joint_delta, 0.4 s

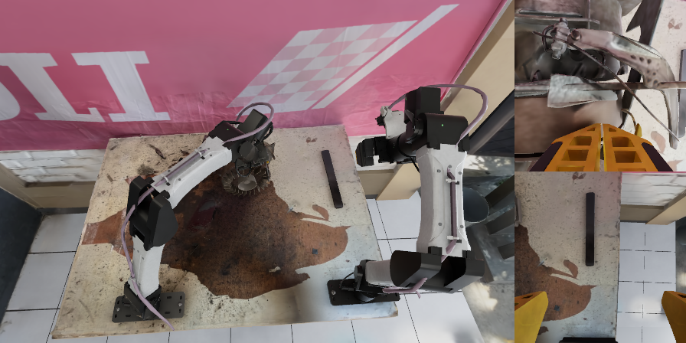R joints -12 76 97 -84 -5 -12, 270 -351 320, 46 -1 -89, 2 -100 1, 94. L joints -44 119 114 -58 -9 -50, 379 -22 190, 43 -20 -88, 8 -96 25, 0. Camera -162 -6 917, 56 -2 -83, -7 -100 -2

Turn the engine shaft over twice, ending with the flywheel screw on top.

L529495580387500534500
